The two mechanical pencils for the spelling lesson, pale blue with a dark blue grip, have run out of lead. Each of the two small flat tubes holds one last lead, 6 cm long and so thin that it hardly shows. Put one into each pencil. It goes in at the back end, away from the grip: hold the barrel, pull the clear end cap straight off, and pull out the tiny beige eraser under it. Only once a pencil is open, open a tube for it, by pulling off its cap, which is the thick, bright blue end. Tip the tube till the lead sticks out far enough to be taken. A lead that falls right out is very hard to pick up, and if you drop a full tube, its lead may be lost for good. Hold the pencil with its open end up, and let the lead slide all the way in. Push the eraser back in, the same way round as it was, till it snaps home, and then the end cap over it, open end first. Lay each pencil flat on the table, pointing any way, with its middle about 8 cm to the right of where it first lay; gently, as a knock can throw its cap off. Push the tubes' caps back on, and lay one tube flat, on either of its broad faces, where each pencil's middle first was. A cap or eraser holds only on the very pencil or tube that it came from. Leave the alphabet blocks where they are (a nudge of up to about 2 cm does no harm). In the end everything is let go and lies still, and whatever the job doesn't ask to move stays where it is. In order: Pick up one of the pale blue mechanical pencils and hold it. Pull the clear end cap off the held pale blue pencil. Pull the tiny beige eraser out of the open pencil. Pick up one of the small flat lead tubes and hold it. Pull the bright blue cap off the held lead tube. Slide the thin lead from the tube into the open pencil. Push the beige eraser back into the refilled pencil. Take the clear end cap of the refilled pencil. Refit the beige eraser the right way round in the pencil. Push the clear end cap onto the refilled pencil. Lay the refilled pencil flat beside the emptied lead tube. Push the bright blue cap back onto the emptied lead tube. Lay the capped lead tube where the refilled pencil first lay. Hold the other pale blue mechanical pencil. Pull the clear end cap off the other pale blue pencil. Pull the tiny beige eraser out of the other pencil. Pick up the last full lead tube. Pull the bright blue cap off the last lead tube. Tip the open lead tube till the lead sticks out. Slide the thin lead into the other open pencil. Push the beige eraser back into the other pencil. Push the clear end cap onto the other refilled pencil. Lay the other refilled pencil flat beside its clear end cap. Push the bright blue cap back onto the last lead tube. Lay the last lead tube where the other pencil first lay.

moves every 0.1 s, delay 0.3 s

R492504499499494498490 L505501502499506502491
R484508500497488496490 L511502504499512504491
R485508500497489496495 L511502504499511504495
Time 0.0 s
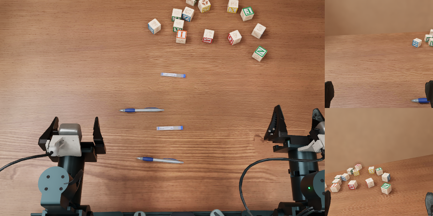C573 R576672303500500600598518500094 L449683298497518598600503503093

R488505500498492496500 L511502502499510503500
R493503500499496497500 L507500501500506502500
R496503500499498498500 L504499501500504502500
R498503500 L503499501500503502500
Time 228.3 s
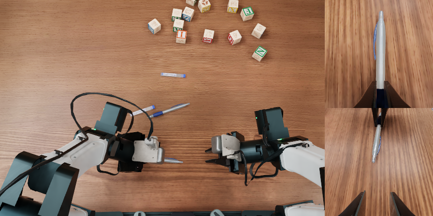C573 R530716281417556498499503600025 L494724281564577495493499400010

hold
R496501502 L500500499499499501500
R492502504501501500500
R484505504 L499501499499497503500
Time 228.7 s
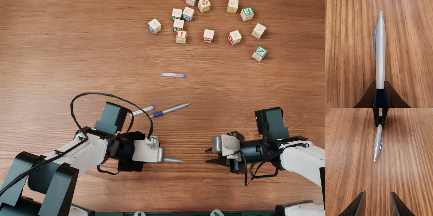C573 R530716281417556498499503600025 L494724281564577496493500400010

R478509501497503500500 L499501499499496504500
R478515494492504499500 L498502500500495505500
R484518489488505497500 L497503499500494506500
R489518488488505496500 L497504498499495506500
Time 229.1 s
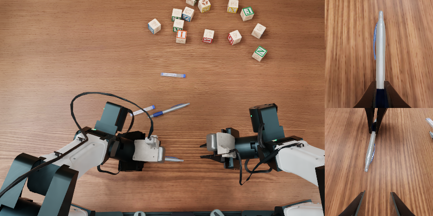C573 R525715285416554501497493600025 L494723281564577497495500400010

R492515491491504496500 L497504498499495506500
R495515491492504496500 L496504498499495505500
R497513492494503497500 L496504498499496505500
R500511492495503497500 L497504498499497504500
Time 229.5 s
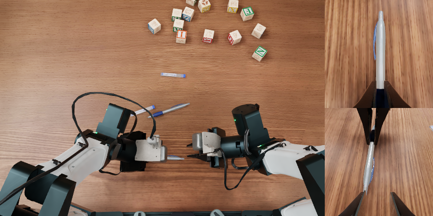C573 R517717285416553500497496600025 L495723282561579500499501400010

R500511492495502497500 L497504498499498504500
R499511492496502497500 L497504498500498504500
R499511492496502498500 L497504498500498503500
R501510492496502498500 L498503498
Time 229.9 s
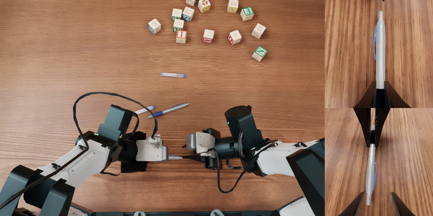C573 R514719284416554499498498600025 L494723282559581501502500400010

R503511491495502497500 L498503499
R504509491496501497500 L498503499
R504508492497501497500 L498503499
R505507493497501498500 L498502499
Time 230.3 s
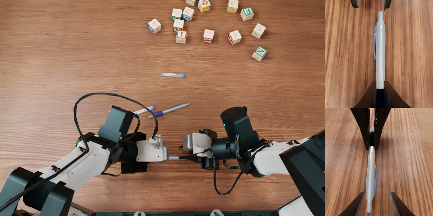C573 R512720284416554499498499600025 L494723281558581502504500400010

R505507494497501498500 L498502499
R505507494497501498500 L498501500
R505506494497501498500
R505506494498501498500
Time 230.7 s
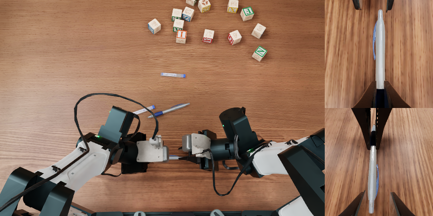C573 R512721284416555498498500600025 L494723281557582503504500400010

R504504496
R502503498
hold
hold
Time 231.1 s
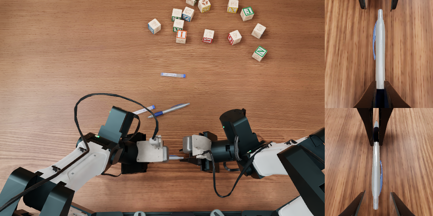C573 R513722282417556498498502600025 L494723281557582503504500400010

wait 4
R500501500
R500502500
R500503500
R500503500
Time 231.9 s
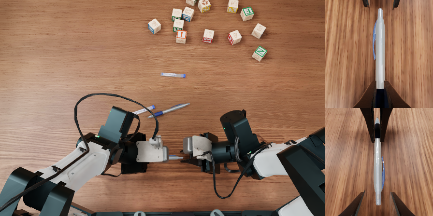C573 R513723282418557498499502600025 L494723281557582503504500400010

R500503500
R500503500
R500503500
R500503500
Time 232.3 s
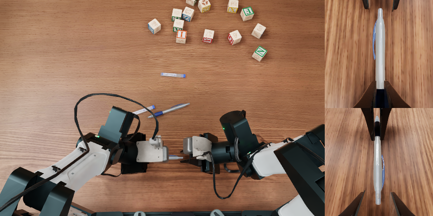C573 R513724282418557498499502600025 L494723281557582503504500400010

R500503500
R500503500
R500503500
R500504499
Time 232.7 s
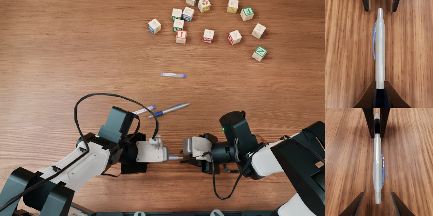C573 R513725282418557498499502600025 L494723281557582503504500400010

R501505499
R500500500500500500500
hold
hold
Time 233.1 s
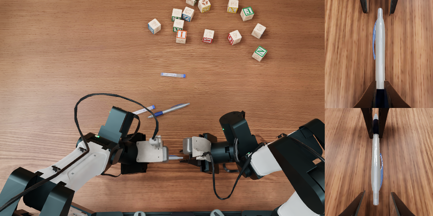C573 R513725282417556498499501600025 L494723281556582503504500400010

hold
R500499500
R501498500
R501498499
R500497500
hold
R500499500
